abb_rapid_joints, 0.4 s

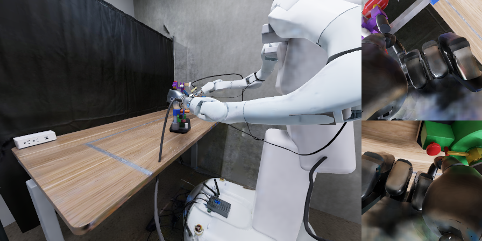R joints -43 -56 -31 -108 -11 -22 18, 599 -182 99, 11 49 -86, -98 22 0, 0, tips -15 -157 236, -17 -164 237, -5 -143 145, 21 -137 143, 37 -147 131. L joints 94 39 1 -122 -11 -16 11, 431 151 252, 38 -93 0, 91 37 -16, 0, tips -34 165 220, -38 173 223, -20 155 132, 0 156 130, 15 166 116. Camera 20 779 294, 52 -82 -26, -84 -54 0
T_ROB_R: MoveAbsJ [-42.8,-56.3,-30.5,-107.7,-10.7,-22.4,17.8], vmax, fine, tool0;
T_ROB_R: g_MoveTo 0.0;
T_ROB_R: Set_thumb [-14.8,-157.3,236.0];
T_ROB_R: Set_index [-16.9,-163.6,236.9];
T_ROB_R: Set_middle [-5.1,-142.6,144.7];
T_ROB_R: Set_ring [20.6,-137.5,143.3];
T_ROB_R: Set_little [36.7,-147.4,131.1];
T_ROB_L: MoveAbsJ [93.9,39.5,1.2,-122.5,-11.5,-16.2,11.1], vmax, fine, tool0;
T_ROB_L: g_MoveTo 0.0;
T_ROB_L: Set_thumb [-34.3,165.3,220.3];
T_ROB_L: Set_index [-37.6,172.6,222.8];
T_ROB_L: Set_middle [-19.8,154.7,132.4];
T_ROB_L: Set_ring [0.2,155.8,130.3];
T_ROB_L: Set_little [14.7,165.9,115.8];

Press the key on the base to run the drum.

T_ROB_R: MoveAbsJ [-42.5,-55.2,-31.7,-105.0,-11.4,-20.5,16.6], vmax, fine, tool0;
T_ROB_R: Set_thumb [-14.8,-157.2,236.1];
T_ROB_R: Set_index [-17.0,-164.2,237.3];
T_ROB_R: Set_middle [-5.0,-142.4,144.9];
T_ROB_R: Set_ring [20.5,-137.6,143.2];
T_ROB_R: Set_little [36.6,-147.5,131.0];
T_ROB_L: MoveAbsJ [93.1,39.0,2.5,-122.9,-10.5,-15.2,11.8], vmax, fine, tool0;
T_ROB_L: Set_thumb [-34.2,165.4,220.2];
T_ROB_L: Set_ring [0.2,155.7,130.3];
